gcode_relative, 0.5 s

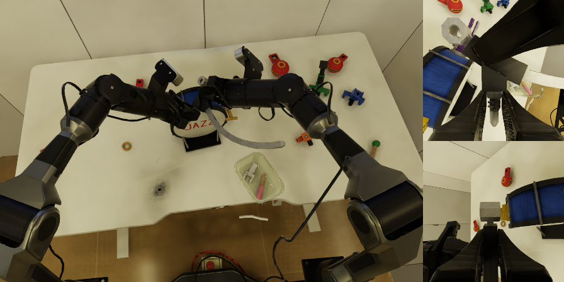R 407 -32 256, 42 73 -54, 4 -60 -80, 15. L 371 7 233, 15 -72 -67, -82 -47 32, 18. Camera -7 -15 868, 43 -3 -90, -7 -100 -1

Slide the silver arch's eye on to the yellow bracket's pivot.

T1 G91 G1 X-0.4 Y0.4 Z-1.3 A-0.1 B0.1 C-0.1 S0.0
T2 G91 G1 X1.1 Y0.0 Z3.4 A-0.6 B-0.4 C0.3 S30.4
